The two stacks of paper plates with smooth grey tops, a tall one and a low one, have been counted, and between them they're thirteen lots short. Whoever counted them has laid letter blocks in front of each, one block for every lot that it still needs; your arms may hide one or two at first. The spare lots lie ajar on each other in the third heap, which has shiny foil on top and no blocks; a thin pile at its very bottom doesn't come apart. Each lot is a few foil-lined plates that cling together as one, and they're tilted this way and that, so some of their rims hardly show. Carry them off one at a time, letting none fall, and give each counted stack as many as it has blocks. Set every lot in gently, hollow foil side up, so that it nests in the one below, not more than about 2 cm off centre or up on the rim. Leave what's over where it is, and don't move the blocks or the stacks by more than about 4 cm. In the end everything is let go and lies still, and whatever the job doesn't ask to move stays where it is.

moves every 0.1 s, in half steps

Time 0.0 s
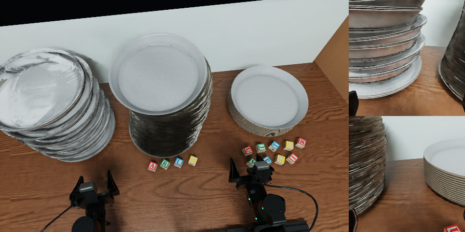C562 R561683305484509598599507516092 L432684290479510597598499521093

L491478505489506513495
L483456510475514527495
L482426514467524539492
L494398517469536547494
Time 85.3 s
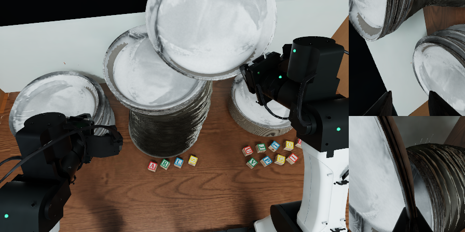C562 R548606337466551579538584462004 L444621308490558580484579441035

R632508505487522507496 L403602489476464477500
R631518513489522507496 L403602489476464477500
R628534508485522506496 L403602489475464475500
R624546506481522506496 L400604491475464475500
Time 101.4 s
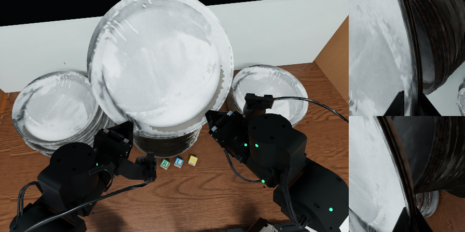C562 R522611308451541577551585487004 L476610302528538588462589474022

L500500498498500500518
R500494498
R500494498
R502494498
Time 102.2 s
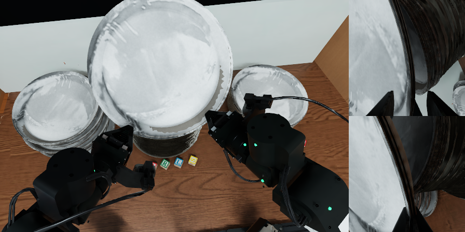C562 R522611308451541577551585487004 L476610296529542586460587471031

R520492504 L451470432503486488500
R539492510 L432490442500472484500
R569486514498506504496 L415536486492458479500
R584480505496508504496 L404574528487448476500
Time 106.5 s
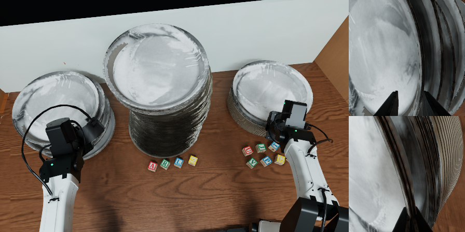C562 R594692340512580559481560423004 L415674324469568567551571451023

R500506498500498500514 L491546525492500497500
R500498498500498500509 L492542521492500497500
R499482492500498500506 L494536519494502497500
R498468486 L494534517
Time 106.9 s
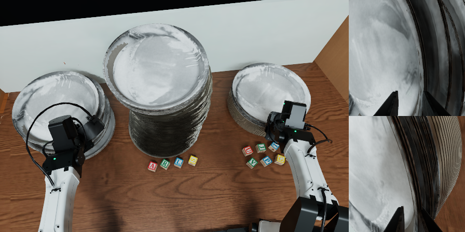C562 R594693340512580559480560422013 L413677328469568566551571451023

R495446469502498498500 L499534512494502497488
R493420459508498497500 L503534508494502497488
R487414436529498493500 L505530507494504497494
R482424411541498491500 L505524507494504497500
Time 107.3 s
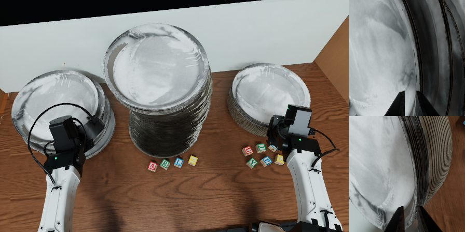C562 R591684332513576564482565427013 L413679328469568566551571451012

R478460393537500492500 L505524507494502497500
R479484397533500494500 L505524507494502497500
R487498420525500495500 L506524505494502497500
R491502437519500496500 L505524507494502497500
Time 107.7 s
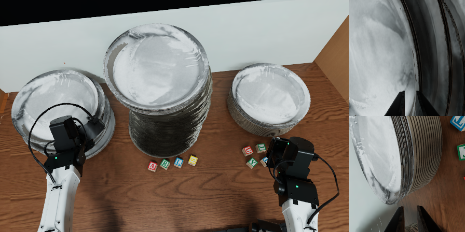C562 R588681316516561578486579441013 L413680328469569565552570451012

R496500463510500499500 L506520505494502497500
R498500482 L504510502
R501500492 L504502502
R501504494 L504498500
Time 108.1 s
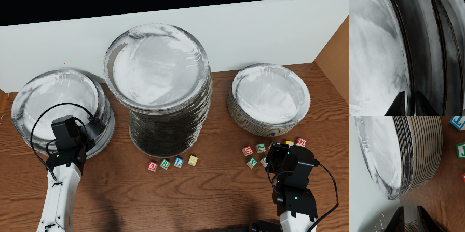C562 R587680313516558580487582444013 L413682329469570564552569449012

R501504494 L504498500
R503506494 L504498500
R500506496 L504496500
R500504496 L502498500
hold
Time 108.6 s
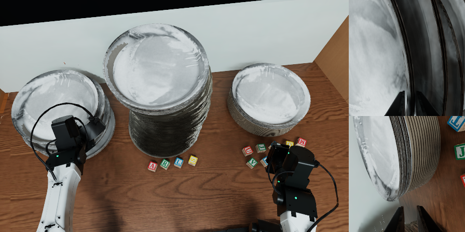C562 R587681313517558580486581444013 L413682329469570564552569449012

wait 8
L500496502
L500496502
L500496502
L500496502
L500496502
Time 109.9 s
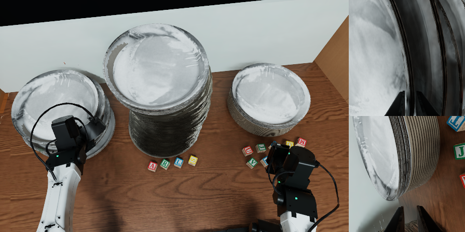C562 R587681313516558580486581443013 L413682329470571564552568449012

L500496502
L500496502
L500496502
L500496502502500500493
L500498500500500502493
hold
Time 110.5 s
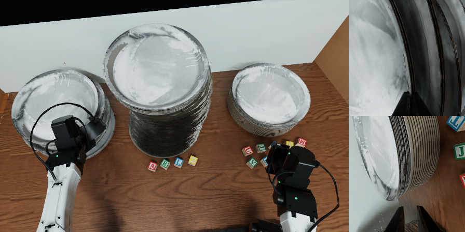C562 R587681313516558580486581443013 L413682329470571564552568449005

L498498500
L496498500
L496498500
L500476500502500500490
L504452500504500498496
L506434503502500496496
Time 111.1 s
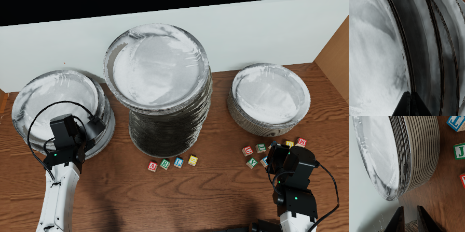C562 R587681313516558580486581443013 L414681328471572563552567447004

L508420505503498494496
L505426507504498496496
L505438513506498497496
L505468511
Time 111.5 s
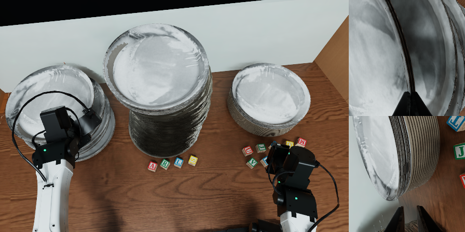C562 R587681313516558580486581443013 L414669328473573562555565447004

L503486508
L503496506
L501496506
L501494506
L501494506
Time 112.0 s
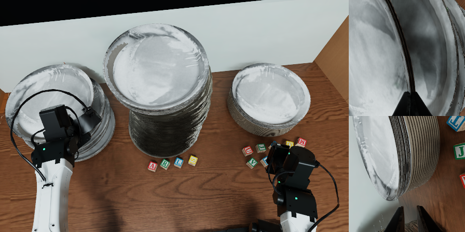C562 R587681313516558580486581443013 L415669328473574562555565448004

L501494506
L502496504
L500498504
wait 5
L500480498
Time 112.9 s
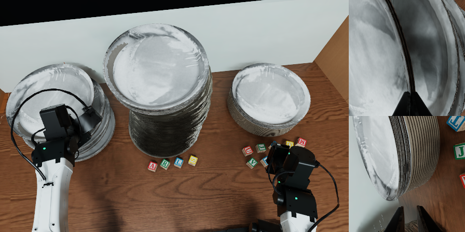C562 R587681313516558580486581443013 L415668329473573563555565448004

L500462496
L496438481502508502496
L489424473504514504496
L482404460507524509496
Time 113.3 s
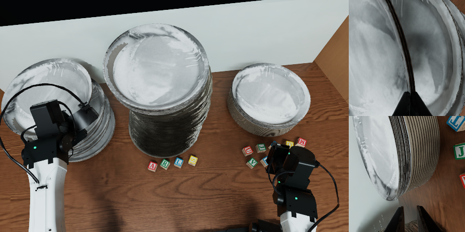C562 R587681313516558580486581443013 L415659327476573564554565446004

L474380449511530513496
L472358443514536518496
L476344443516542520496
R484476496502492496500 L484344446518546520496
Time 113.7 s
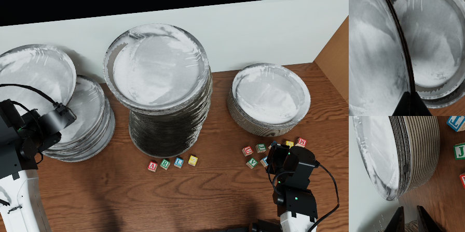C562 R587681312516559579486581443013 L408636318480568570543571444004

R469452490505486494500 L489352454518550520496
R449412488509476491500 L508370463520552520496
R432372494517466488500 L526376467522554519496
R418344493522460486508 L570390466526558519496
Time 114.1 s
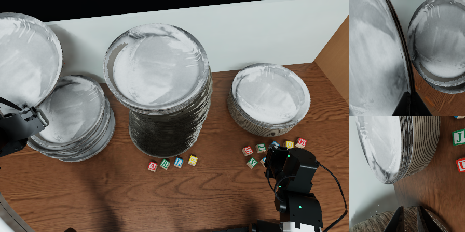C562 R580672309509559580494581441015 L407613310489559580525580445004

R411338488522456486508 L602400467532560522496
R409334484522454486507 L636442471520560520496
R409338482522454486500 L654472471510558519496
R407344482520454486506 L668494471504556521496
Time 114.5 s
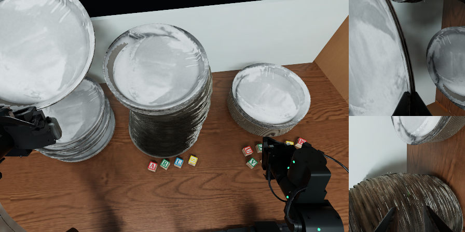C562 R565647305491552585513585449025 L427602307509549587500587451004

R407350482518456484500 L664512470502552520496
R412352480516458484505 L649524480502546520496
R420352481518462484500 L634534489502538520496
R421350483520464486506 L621536497502532520496
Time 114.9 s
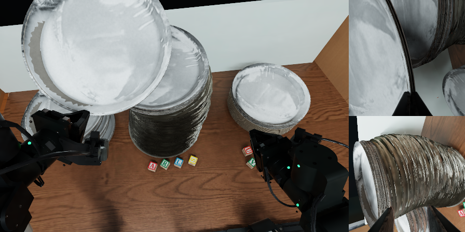C562 R549625300471549582531586460032 L458601305532545583476589461004

R422352481520464486500 L610536502502526520496
R423360483518466486505 L590532506502518516496
R425366488519468488500 L572530506500512514496
R428406510517474490500 L548526501499500510496
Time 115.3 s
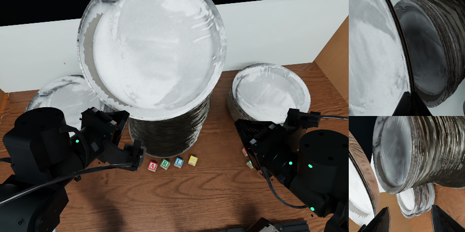C562 R535604297456546577544586474037 L477603305544544578463588471004

R432442531517478492500 L536522500497494508496
R450486537511486493500 L514522504495488506496
R462504532509492495500 L495522508494488503496
R476506515506494499500 L487520511494488503496
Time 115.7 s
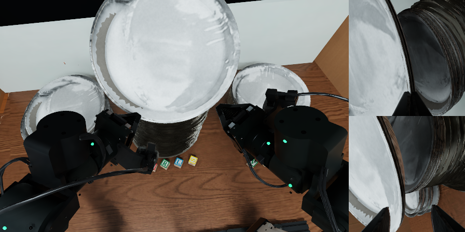C562 R527602304453545576548585479037 L482604304543544579462588472004

R488502503504496498500 L489520509494490503496
R494492495504496500500 L491520507496492504496
R495486493506496501500 L491520505496494504496
R495486493506496503500 L494518503496496504496
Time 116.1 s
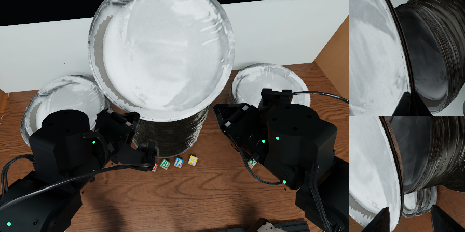C562 R527604305454546576549584479037 L481605305541546579461587469004

R495486493506496503500 L494508499
R495488493 L496502498
R496494496 L496502498
R498496500 L498502496
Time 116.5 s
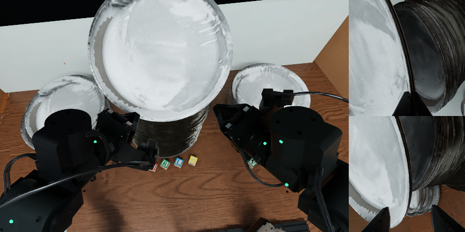C562 R526602304452544576549585481037 L481606306539547579461586468004

L498500496
L498496496
L498496498
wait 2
R492512521
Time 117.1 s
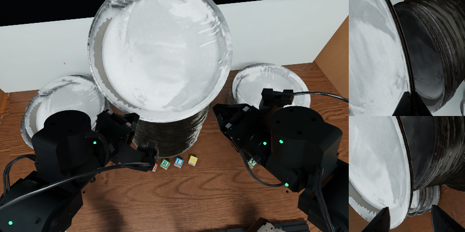C562 R526601305451543576548586482037 L480606305539547579461586468004

R483528542500500504500
R479542548
R481544544492500497500
R484530534
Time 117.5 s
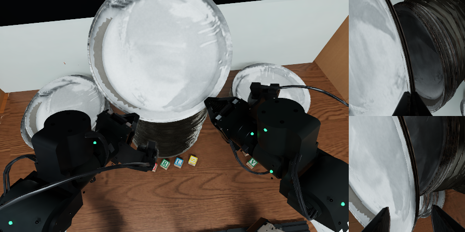C562 R522604310449541576546587484037 L480606305539547579461586468004

R486526535
R488526531494502495500
R493522527494502495500
R498518520496504496500
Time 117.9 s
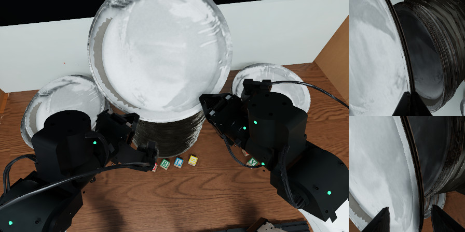C562 R520606313449542575547587484037 L480606305539547579461586468004

R502514516
R504512515
R503514512
R503514512
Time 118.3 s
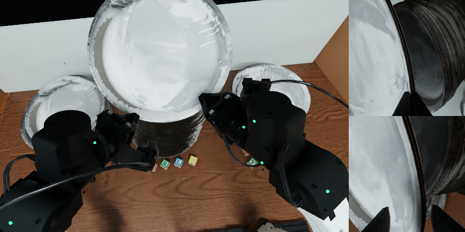C562 R520606313449541575547587484037 L480606305539547579461586468004

R503514512
R503512510
R501508506
hold
